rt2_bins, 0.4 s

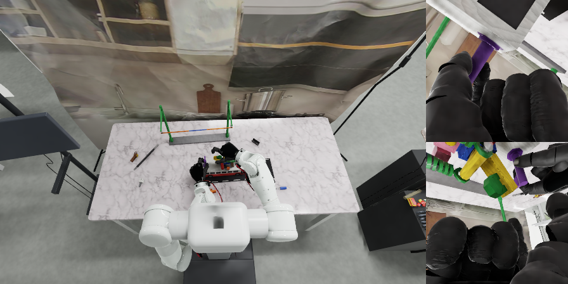R 422 -1 228, -22 71 -66, -95 -31 -2, 47, tips -11 -132 203, -15 -178 194, -12 -132 120, 20 -127 119, 24 -145 107. L 447 64 125, 76 -63 -18, 64 77 1, 12, tips -6 148 204, -3 161 189, -15 134 118, 3 130 110, 11 131 104. Camera -185 2 1382, 52 1 -85, -2 -100 -2

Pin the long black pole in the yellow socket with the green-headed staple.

0 138 123 127 138 138 104 126 128 128 128 128 128 128 128 128 128 128 128 128 128 128 128 128 128 128 128 128 128 255 128 128 128 128 128 128 128 128 128 128 128 128 128 128 128
